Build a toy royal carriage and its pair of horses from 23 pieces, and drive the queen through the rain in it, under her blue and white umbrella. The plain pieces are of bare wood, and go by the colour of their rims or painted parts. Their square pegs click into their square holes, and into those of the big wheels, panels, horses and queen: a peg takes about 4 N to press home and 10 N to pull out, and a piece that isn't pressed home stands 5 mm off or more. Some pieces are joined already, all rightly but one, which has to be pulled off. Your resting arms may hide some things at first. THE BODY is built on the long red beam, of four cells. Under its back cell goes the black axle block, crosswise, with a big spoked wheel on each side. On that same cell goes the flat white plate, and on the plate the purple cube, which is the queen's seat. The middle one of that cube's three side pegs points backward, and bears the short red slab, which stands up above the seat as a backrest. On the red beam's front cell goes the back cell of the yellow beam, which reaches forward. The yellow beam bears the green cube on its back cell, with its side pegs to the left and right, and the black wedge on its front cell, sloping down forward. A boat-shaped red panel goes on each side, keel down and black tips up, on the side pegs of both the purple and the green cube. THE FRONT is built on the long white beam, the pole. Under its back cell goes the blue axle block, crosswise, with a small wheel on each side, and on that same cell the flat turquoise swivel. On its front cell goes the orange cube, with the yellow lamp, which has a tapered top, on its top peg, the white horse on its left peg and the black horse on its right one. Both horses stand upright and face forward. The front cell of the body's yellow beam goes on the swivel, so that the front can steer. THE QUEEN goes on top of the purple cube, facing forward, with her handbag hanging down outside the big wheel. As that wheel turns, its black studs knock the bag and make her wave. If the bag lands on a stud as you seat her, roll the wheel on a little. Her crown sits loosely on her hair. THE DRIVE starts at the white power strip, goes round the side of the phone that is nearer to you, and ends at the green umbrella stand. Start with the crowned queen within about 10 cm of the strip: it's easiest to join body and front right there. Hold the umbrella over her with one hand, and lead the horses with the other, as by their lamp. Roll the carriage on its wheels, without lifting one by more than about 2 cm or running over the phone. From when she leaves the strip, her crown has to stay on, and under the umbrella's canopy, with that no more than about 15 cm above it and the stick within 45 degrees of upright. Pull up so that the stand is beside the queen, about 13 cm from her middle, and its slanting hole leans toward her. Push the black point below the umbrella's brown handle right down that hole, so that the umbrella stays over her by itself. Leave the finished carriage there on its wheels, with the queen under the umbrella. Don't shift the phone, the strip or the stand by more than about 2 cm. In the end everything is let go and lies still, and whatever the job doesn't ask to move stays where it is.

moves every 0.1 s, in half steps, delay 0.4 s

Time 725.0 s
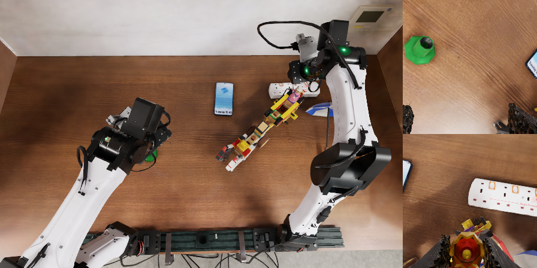C567 R579661373492586550598498519023 L469662318501589546572468561074

R511470478508498502500
R507476483510498503500
R502482486508498502500
R498488487508498502500
R497488489508498502500
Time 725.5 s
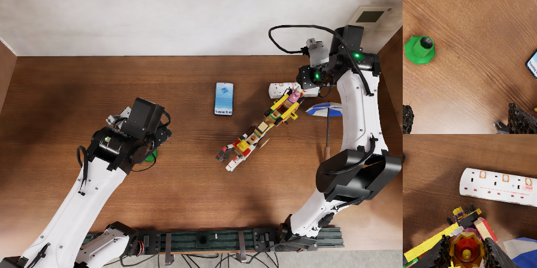C567 R584661368493586550598498518023 L469662318501589546572468561074

R497482489508498502500
R497474489508498502500
R498468491508498502500
R498468491508498502500
R498468491508498500500
